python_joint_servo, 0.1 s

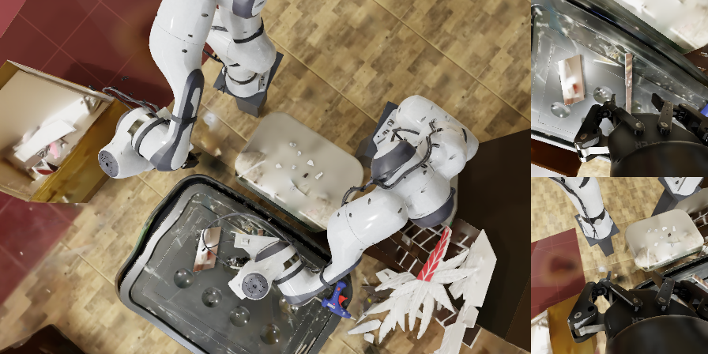R joints -9 -13 -1 -136 9 94 14, 332 -338 248, -44 24 -87, 48 88 0, 88. L joints -14 33 -15 -96 8 126 -54, 598 16 118, -4 -1 -100, -34 94 0, 81. Camera 417 -38 1396, -7 -4 -100, -42 91 0
right.servo_j([-0.152, -0.219, -0.011, -2.365, 0.152, 1.648, 0.245])
right.gripper.move(0.088)
left.servo_j([-0.238, 0.583, -0.270, -1.667, 0.147, 2.204, -0.944])
left.gripper.move(0.081)

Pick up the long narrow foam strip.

left.servo_j([-0.254, 0.641, -0.251, -1.683, 0.158, 2.277, -0.968])
left.gripper.move(0.061)
